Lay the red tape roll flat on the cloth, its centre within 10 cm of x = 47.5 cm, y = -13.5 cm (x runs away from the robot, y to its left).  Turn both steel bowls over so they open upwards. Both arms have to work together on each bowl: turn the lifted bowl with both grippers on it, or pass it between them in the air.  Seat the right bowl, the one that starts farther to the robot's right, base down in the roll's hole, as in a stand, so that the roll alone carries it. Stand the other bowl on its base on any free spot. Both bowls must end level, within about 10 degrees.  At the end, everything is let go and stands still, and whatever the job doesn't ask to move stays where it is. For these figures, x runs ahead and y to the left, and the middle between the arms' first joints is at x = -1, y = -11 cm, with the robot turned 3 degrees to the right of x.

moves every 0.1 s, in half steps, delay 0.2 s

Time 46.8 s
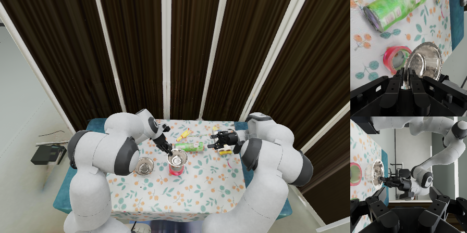C547 R556712398402500482500400500085e591635326 L503747398551581469569441459009e452623325

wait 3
L497514500
L497528500500500497491
L498550503
L501560506498498496491
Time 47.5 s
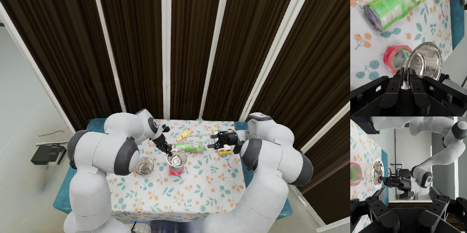C547 R556712398402500482500400500085e592635326 L502749398550580469569441458009e452624326

L502550507
L502534507
L502518504
L503512502
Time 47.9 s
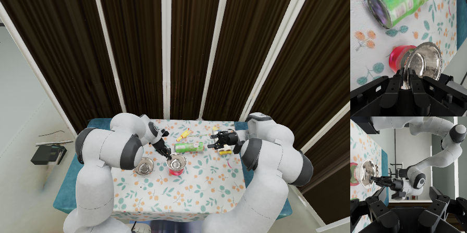C547 R556712398402500482500400500085e592635326 L502759398552579468568439459009e454628332

L502512504
L502510504
L502506504501500498523
L503504502501500498523
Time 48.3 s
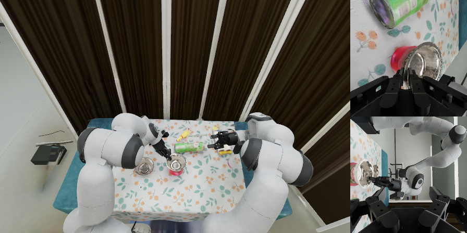C547 R556712398402500482500400500085e592635326 L502761398552579468568439459009e454629333

L500502503500500500522
L502504501500500500513
L494492505
L487482510
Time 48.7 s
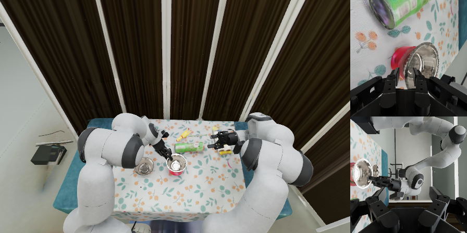C547 R556712398402500482500400500085e592635326 L502762398552579468568439459030e454629333

L475458516500500500540
L468444519499500502540
L472428514499500502540
L480422510497500500540
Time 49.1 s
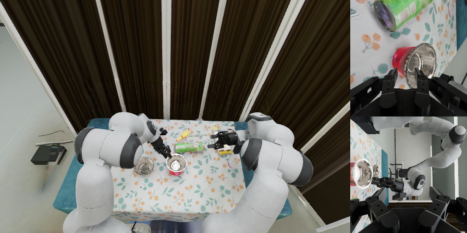C547 R556712398402500482500400500085e592635326 L499756401553579469567439459040e452628331

L485416506500500500532
L484414508500500500523
L486432505499500502514
L490452503499500502505
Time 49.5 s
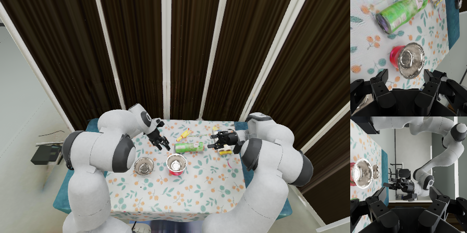C547 R556712398402500482500400500085e592635326 L494739403553579469567439459076e449623325

L498484503
L500496500
hold
hold
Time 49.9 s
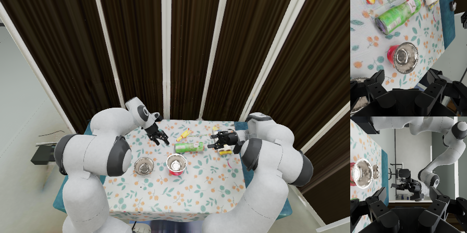C547 R556712398402500482500400500085e592635326 L493731404553579469568439459085e447620321

hold
hold
hold
hold
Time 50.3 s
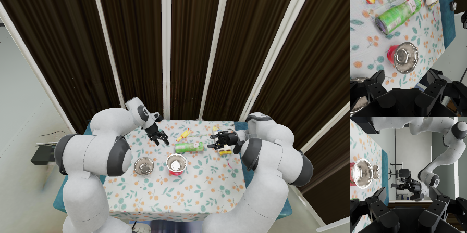C547 R556712398402500482500400500085e592635326 L493731404552579468568439459085e447620321

hold
hold
hold
hold
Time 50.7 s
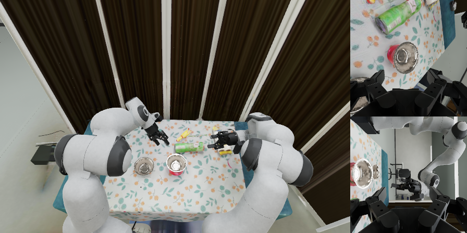C547 R556712398402500482500400500085e592635326 L493731404552579468568439459085e447620321

hold
hold
hold
hold
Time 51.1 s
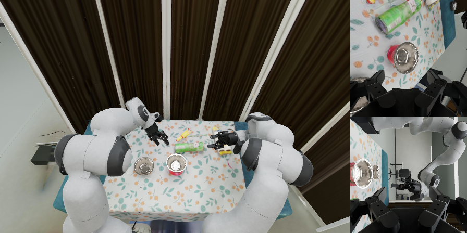C547 R556712398402500482500400500085e592635326 L493731404552579468568439459085e447621321

done
